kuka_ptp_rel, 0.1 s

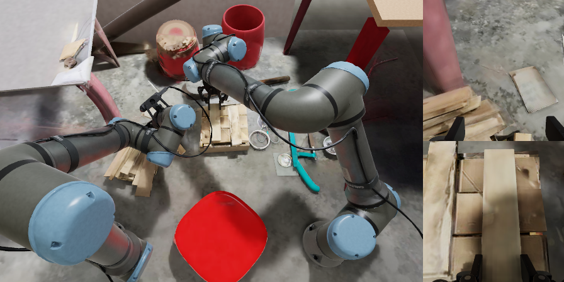R joints -49 -135 -63 -96 106 -145, 540 1 83, -49 -2 -87, -4 100 0, 43. L joints -112 -96 -131 -29 129 -68, 438 247 136, 44 51 -74, 76 -65 0, 85. Camera -96 3 999, 46 1 -89, 1 -100 -1

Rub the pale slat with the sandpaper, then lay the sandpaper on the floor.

R: PTP_REL {A1 0.00, A2 -0.02, A3 -0.06, A4 0.08, A5 0.00, A6 0.00}
R: GRIP(3.2)
L: GRIP(84.9)
